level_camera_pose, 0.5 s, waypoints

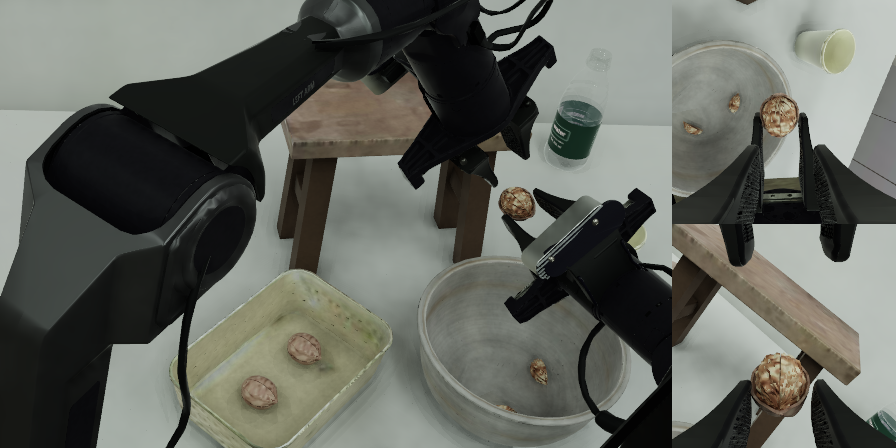R 245 512 593, -43 17 89, 70 -56 44, 31. L 201 447 588, 52 81 26, 68 -58 45, 28. Camera 718, 9 68 73, 99 -13 0
R561628398457517589570444544031 L550612397552581526568442545028

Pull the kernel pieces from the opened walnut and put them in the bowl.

R561629397456518588568443546019 L552619398551583523568445548027
